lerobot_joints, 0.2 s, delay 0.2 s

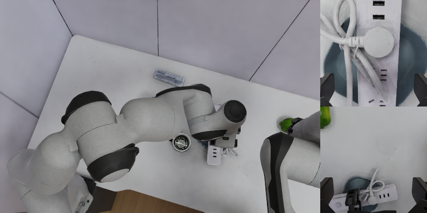R joints 0 -40 0 -153 0 113 46, 333 -330 338, 0 1 -100, -100 2 0, 85. L joints -40 32 -12 -114 12 145 64, 380 -147 79, 1 0 -100, -20 98 0, 85. Camera 70 -15 1388, 25 8 -96, 28 -96 -1
{"right_j1.pos": 0.3, "right_j2.pos": -39.9, "right_j3.pos": -0.2, "right_j4.pos": -153.1, "right_j5.pos": 0.5, "right_j6.pos": 113.1, "right_j7.pos": 45.6, "right_grip.pos": 100, "left_j1.pos": -40.0, "left_j2.pos": 32.3, "left_j3.pos": -11.7, "left_j4.pos": -113.7, "left_j5.pos": 11.8, "left_j6.pos": 145.2, "left_j7.pos": 63.9, "left_grip.pos": 100}

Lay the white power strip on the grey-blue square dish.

{"right_j1.pos": 0.3, "right_j2.pos": -39.9, "right_j3.pos": -0.2, "right_j4.pos": -153.1, "right_j5.pos": 0.5, "right_j6.pos": 113.1, "right_j7.pos": 45.6, "right_grip.pos": 100, "left_j1.pos": -37.9, "left_j2.pos": 23.9, "left_j3.pos": -14.1, "left_j4.pos": -114.6, "left_j5.pos": 8.2, "left_j6.pos": 137.5, "left_j7.pos": 66.5, "left_grip.pos": 100}
